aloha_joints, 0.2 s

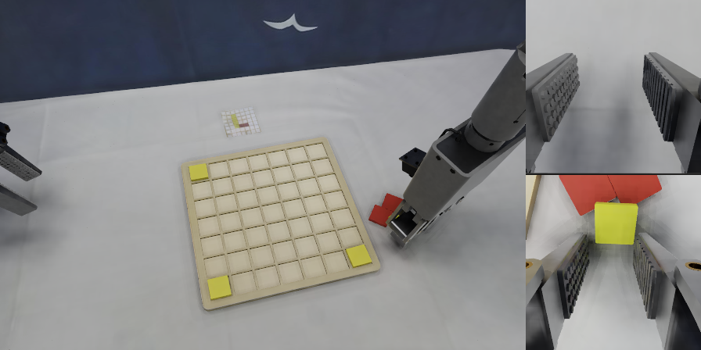R joints -59 97 83 -99 16 117 6, 431 -167 16, 8 3 -100, 46 -89 1, 30. L joints 30 97 -111 -73 -23 123 66, 516 304 88, 0 -37 -93, -100 -5 2, 41. Camera 186 62 519, 58 -8 -81, -15 -99 -1
[0.526, 1.692, -1.933, -1.283, -0.399, 2.150, 1.153, 0.51, -1.028, 1.699, 1.456, -1.730, 0.285, 2.051, 0.097, 0.37]

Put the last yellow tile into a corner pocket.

[0.526, 1.692, -1.933, -1.283, -0.399, 2.150, 1.153, 0.54, -1.028, 1.699, 1.457, -1.730, 0.286, 2.051, 0.097, 0.40]
